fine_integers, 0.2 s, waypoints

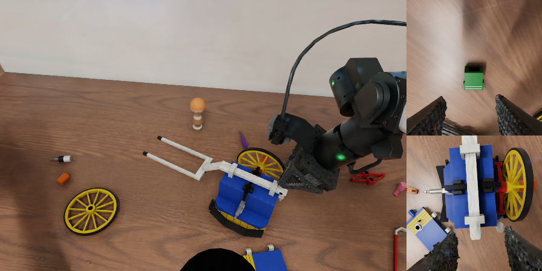R 291 -141 163, 18 40 -90, 92 -39 1, 42. L 194 512 78, -15 -20 -97, 79 -61 1, 45. Camera -25 2 567, 70 4 -71, 9 -100 3
29082,-14146,16329,-23689,-15702,-5568,4250,19395,51205,7769,27035,13219,-3315,4548

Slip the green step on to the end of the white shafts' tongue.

29081,-14142,16325,-23696,-15689,-5552,4282,20330,51642,5537,25681,12302,-6606,4686
